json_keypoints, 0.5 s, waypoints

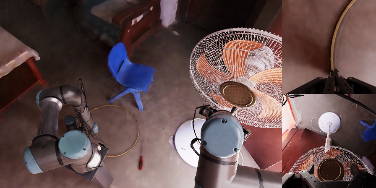R 238 -185 1074, 62 -15 -77, 22 97 -1, 88. L 228 687 15, -1 0 -100, 59 -81 0, 3. Camera -142 -61 1676, 49 23 -84, 42 -91 0
{"right": {"points": [164.1, -167.7, 1166.8, 226.4, -237.7, 1074.5, 250.3, -132.8, 1073.8]}, "left": {"points": [228.2, 687.3, 134.8, 234.5, 677.5, 14.8, 220.7, 696.4, 14.9]}}

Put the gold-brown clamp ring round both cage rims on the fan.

{"right": {"points": [164.1, -167.7, 1167.1, 226.3, -237.7, 1074.7, 250.2, -132.8, 1074.0]}, "left": {"points": [233.5, 601.4, 236.3, 282.8, 590.4, 127.0, 277.9, 610.1, 124.7]}}
